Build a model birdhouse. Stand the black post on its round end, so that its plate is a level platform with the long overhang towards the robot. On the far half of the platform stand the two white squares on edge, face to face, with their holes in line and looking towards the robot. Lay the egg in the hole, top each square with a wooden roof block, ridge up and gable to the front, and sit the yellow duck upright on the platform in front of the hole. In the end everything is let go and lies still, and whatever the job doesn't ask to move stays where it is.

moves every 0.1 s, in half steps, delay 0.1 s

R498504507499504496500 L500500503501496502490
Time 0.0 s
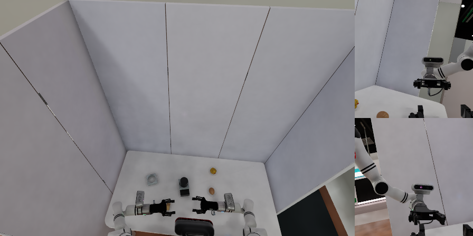C547 R521782333400492505504519598062e591758288 L496787331600500507507477403062e433756287

R497506515497506490500 L499502506504490502490
R495514527494512482500 L500504510505482503494
R494520535493516475500 L500504513505478503500
R494524538492520473500 L498504514508474504500
R494522541491520472500 L498506514507472505500
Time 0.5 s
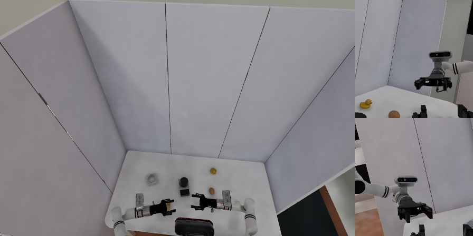C547 R520785341402510516518523596062e591761280 L496787334597503523523483404052e437759276

R494522541491520472500e513502465 L498506514507472505500e523508432
R494522541493520472500e520498474 L498506514507474505500e518504435
R501522543492520471500 L497504515507474505500
R499522544494520469500 L497504515508474504500
R495522542494518469500 L498506514508474504500
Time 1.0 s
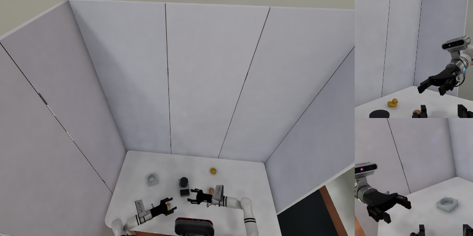C547 R518790352412537530541523588062e592761275 L495789338589505545545491411052e445761260

R495520542492518471500e518492519 L498506517507472505500e530492444
R493516543495516471500e517488532 L498506517508472507500e513486436
R497516545497516470500 L494506515507472505500
R495516545497516470500 L493506513505474506500
R491514543495516471500 L495504514507474505500
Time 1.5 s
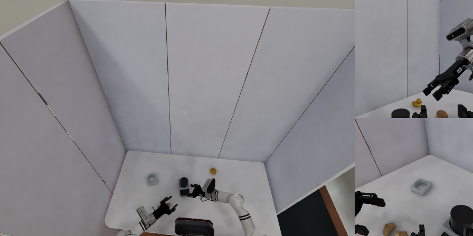C547 R517796363432561540561517577062e593759283 L495790342576506565565500424052e451759247

R490514539495516471500e483482569 L494504515508472504500
R489510534496512472500e486476570 L494504512505474503500
R497504528500506480500 L496502508501484502500
R497506522498506484500 L496502508501488502500
R494510518495508487500 L496502508504486502500e499492486
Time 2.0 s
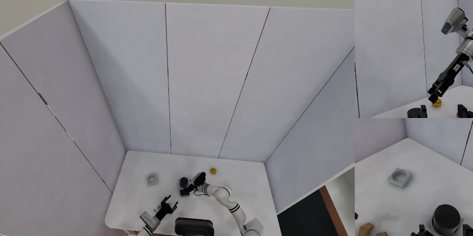C547 R516800371451576543573508568062e588756296 L494791344562505578578507437052e455755239

R490504516497506487500e492476542 L498502507504488502500
R493504513497504490500e502474539 L495506504501490502500
R501500517501502492500 L497502505500492500500
R500502513499504493500 L498502504500492500500
R497504510498504491500 L497500505503492500500e494496492
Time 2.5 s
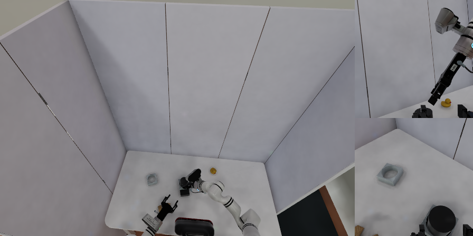C547 R515801375461581544577502564062e585751305 L494791346555504584583510445052e456754237

R495504509498504491500e493478531 L499500506503492500500e493496495
R495502507498502494500e499476528 L498504504501494502500
R499496508
R499498506
hold
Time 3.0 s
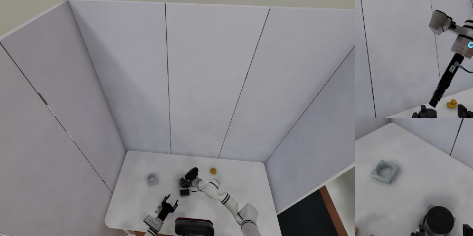C547 R514802376465583543578501563062e583749309 L494791346552503585584511448052e456754236

hold
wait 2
R499512506
R497524510
R492538516
R490550520
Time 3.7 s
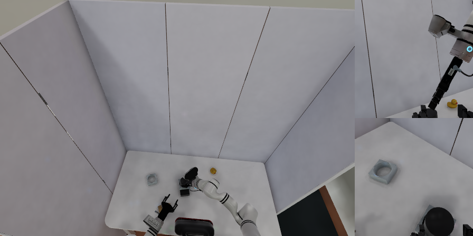C547 R514807378465583543578500563062e583749309 L494791346552503585585511448052e456754236

R486544518
R481532515e493490513
R483524514e498486517
R491516515
R495508509
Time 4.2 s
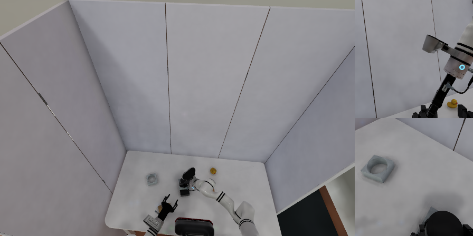C547 R512815383465583543578500562062e580748310 L494791347552503585585511448052e456754236

R493504501
R494502499502500499460
R497502500502500499460e505492506
R499502498500498500460e508492507
R502500499500498500460
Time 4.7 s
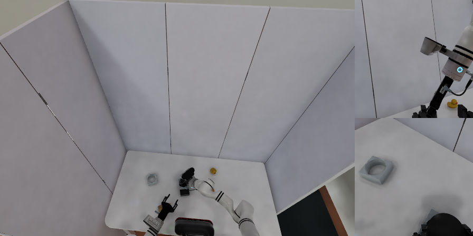C547 R510816383465583544578500563056e580747311 L494791347552503585585511448052e456754236

R502502499500500500460
R500488497
R500474497
R500456503
R499442506
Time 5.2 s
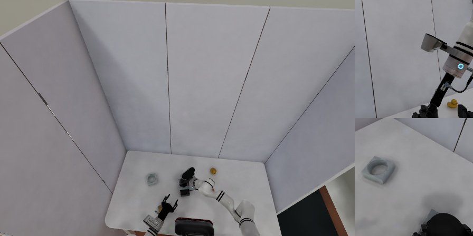C547 R511812382465583543578500563056e581746312 L494791347552503585585511448052e456754236

R498454504
R500472503e511480517
R501488502e509484511
R499492506
R498496504
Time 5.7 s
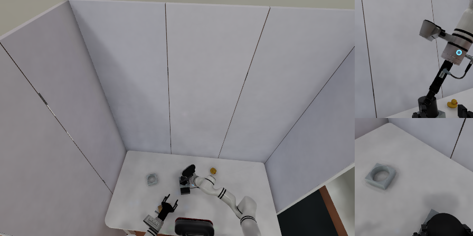C547 R511805382465583543578500563056e583742315 L494791347552503585585511448052e456754236

R497496502
R497496502
R497496502
R498496501
hold
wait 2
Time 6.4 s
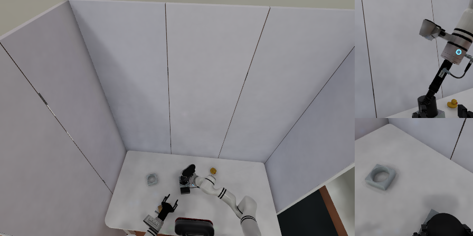C547 R511805383465583544578500563056e584743314 L494791347552503585585511448052e456754236

hold
R500496497499502506490
R501492494496504511490
R507490492493508521490
R507484489492510529490
R510484487489512531490
R510484487489512531490
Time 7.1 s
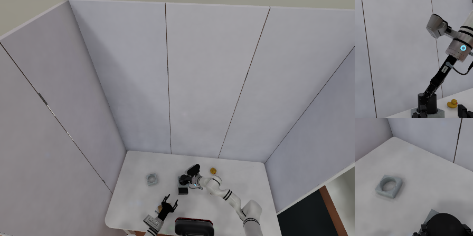C547 R510800380451577542579519558056e589746309 L494791347552503585585511448052e456754236

R510482487490510533490
R510482487490510533490
R511482489489512534490
R509482488489512534490
R510484490489512534490
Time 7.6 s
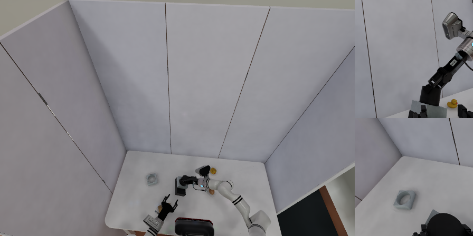C547 R512794377432561541573549548056e597751298 L494791347552503585585511448052e456754236

R510484490489512534490
R510484490489512534490
R507482489489512534490
R507484489489512534490
R507484489490510536490
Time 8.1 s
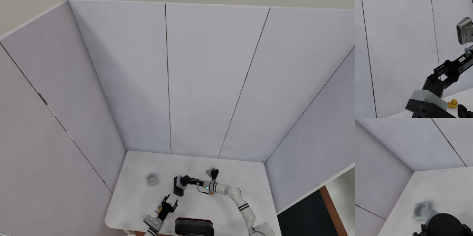C547 R514790375421544543560570538056e597755289 L494791347552503585585511448052e456754236

R510484490487510535490
R507484487487510535490
R505484486490508536490
R505486486488508537490
R505482486488510537490
